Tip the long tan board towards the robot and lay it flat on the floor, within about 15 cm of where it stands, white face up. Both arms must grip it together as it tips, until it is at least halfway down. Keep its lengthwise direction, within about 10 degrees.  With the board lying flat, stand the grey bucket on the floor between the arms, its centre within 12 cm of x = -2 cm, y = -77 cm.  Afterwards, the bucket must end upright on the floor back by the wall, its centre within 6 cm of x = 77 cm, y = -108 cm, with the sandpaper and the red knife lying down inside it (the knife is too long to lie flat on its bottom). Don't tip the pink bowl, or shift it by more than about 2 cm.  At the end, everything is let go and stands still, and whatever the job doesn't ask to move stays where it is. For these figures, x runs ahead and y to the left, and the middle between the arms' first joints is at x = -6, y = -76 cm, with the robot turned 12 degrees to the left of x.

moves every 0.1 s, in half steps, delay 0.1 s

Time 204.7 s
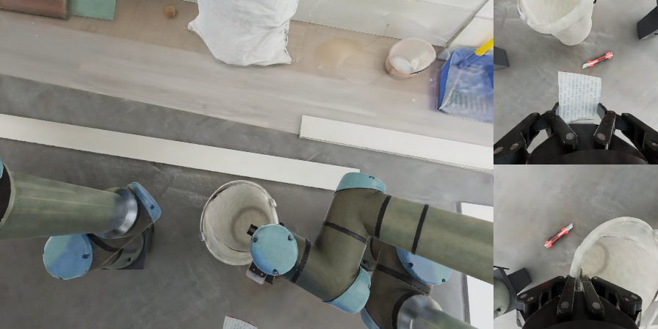C576 R518675237506600497411506546006 L494663171500600500598500478079

R496528500509500516495
R499532498510500517495
R497530499510500517495
R497530499509500516495
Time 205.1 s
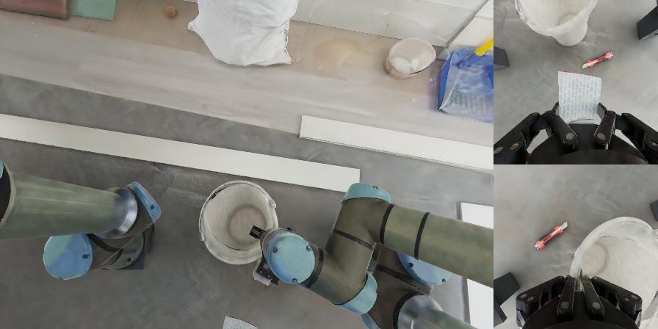C576 R518681237496600503411495546006 L494663171500600500598500478079

R496530500508500514495
R497530499509500516495
R497532499509500516495
R497532499510500517495
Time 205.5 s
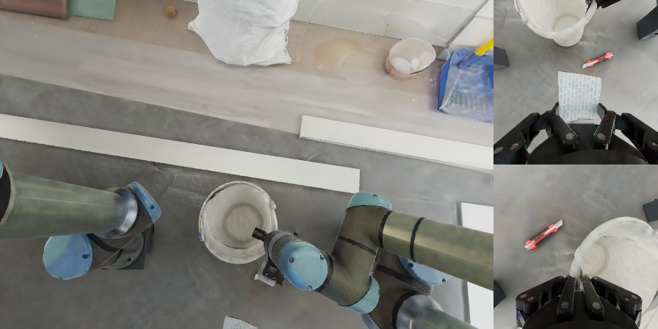C576 R517686237486599509412484545006 L494663171500600500598500478079

R497528499508500514495
R499524498503500510495
R497520499
R497516499
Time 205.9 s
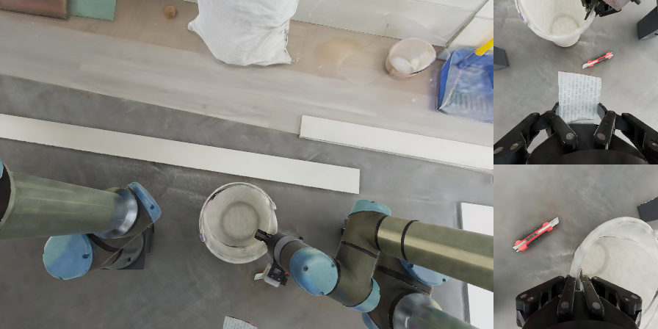C576 R517691237479597513414475544006 L494663171500600500598500478079

R497510499
R500504500
R500504500
R500502500501500502540
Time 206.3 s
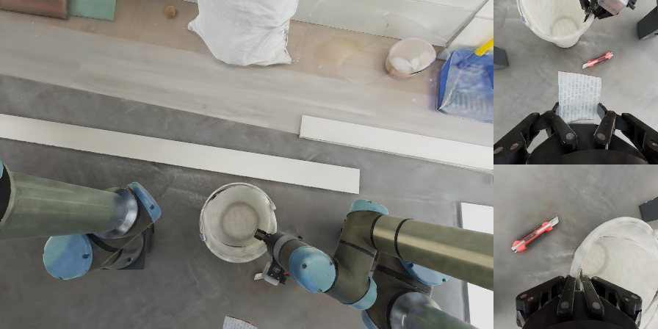C576 R517693237478597512414475544006 L494663171500600500598500478079

R497500499501500502540
R499498498500500500540
R501500497499500498537
R500498500500500500525
